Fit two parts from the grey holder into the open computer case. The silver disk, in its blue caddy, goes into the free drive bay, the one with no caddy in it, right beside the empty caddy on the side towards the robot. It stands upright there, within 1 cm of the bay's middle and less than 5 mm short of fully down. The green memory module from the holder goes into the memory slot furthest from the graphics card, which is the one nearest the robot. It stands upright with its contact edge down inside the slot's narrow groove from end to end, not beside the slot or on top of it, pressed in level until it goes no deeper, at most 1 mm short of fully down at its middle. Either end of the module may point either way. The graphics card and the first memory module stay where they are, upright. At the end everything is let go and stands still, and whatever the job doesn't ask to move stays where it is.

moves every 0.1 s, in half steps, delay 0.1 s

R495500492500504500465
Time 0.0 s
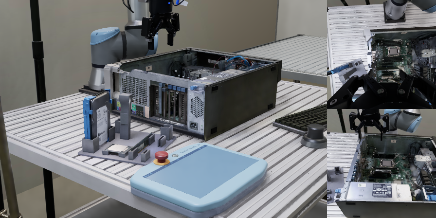C517 R498568621499600506569497572087

R489502483500508500465
R473504462498520500466
R462506445496530502482
R446508421496542502500
R439510411496548502500
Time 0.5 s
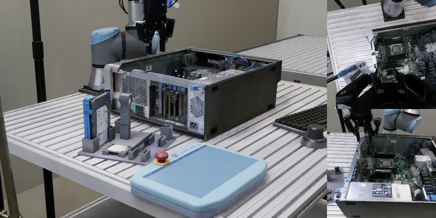C517 R493569614499600505579498562052

R432510402496552502500
R433510404496552502500
R432510402496552502500
R432512402494552502500
R432512402494552502500
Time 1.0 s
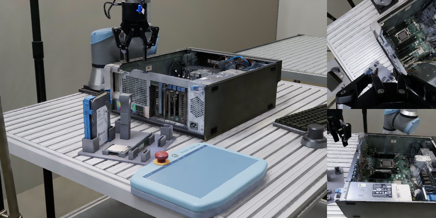C517 R478571592499600502597500526052

R432512402494552502500
R432510402496552502500
R432510402496552502500
R433510406496550502500
R435512411496548502500
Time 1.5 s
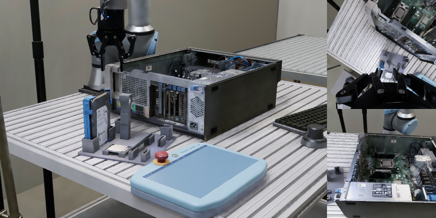C517 R463574570498600499599502485052

R448510426496538502500
R457508438496532500500
R471504460498520500500
R478502472498516500500
R491500487500506500500
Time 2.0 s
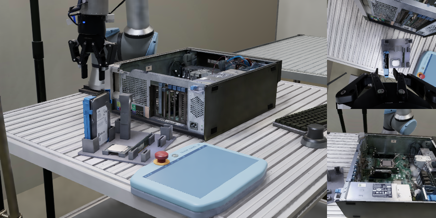C517 R453576556497600497591501459052

R494500496
R500500498
hold
hold
R506510502500500500489
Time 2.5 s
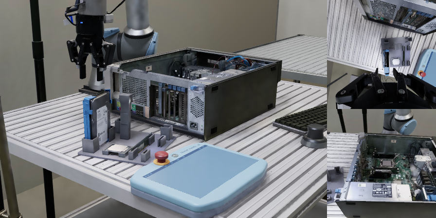C517 R452576555497600497591501458052

R509520507500500500489
R517538513500498500490
R521550516
R517554511
R510552505
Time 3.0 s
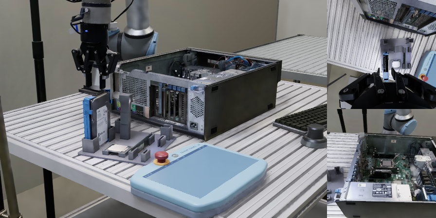C517 R455583557497600497591501458041

R502540500
R502530500
R500514500500498502460
R500508500500498502460
R500502500500498500460
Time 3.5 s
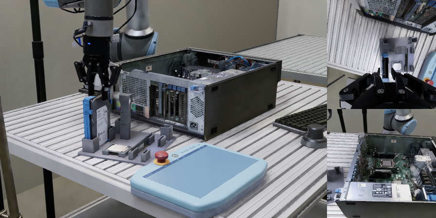C517 R456590557497600497591502459032

R500502502500500500475
R500502502500500500476
R500502502502500500476
hold
hold
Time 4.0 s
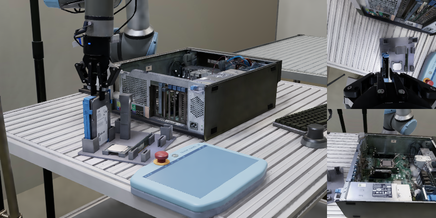C517 R456590557497600497591502459024

hold
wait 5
R500494498
R498488496
R498472494
R498460494
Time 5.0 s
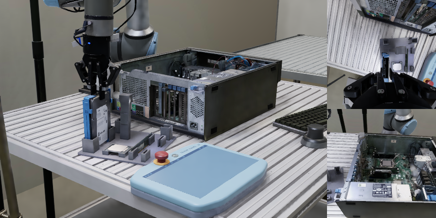C517 R456589557497600498591502459024

R500442496
R500432498
R500424498
R500424498
R500402496
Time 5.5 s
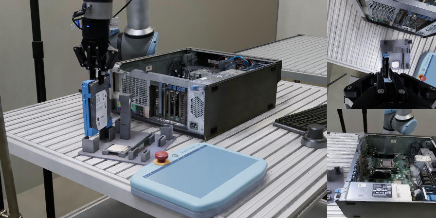C517 R456577557497600498591502459024

R500382498
R502358498
R502352500
R517368509
R530390520
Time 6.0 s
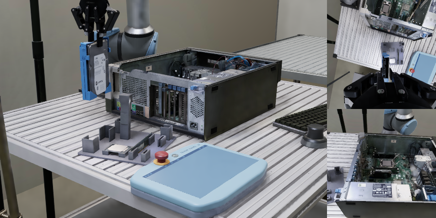C517 R456550557497600498591502459024

R553430536498504500490
R561450541498506500490
R586478559498508500490
R603488570500506500490
R618496582500508498490
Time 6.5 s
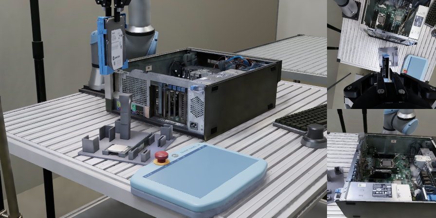C517 R470537566497600498590502456024

R618494582500508498490
R620494584498508498490
R622494584498508500490
R620494584500508500490
R620496582500508500490
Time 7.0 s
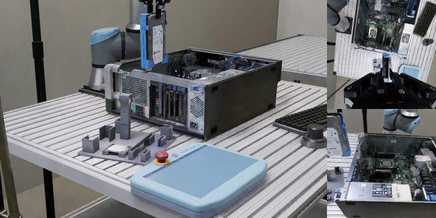C517 R497537585498600499587501450024

R618496584500508498490
R620496584498508498490
R620494582500508498490
R620496582500508500490
R620496582500508498490
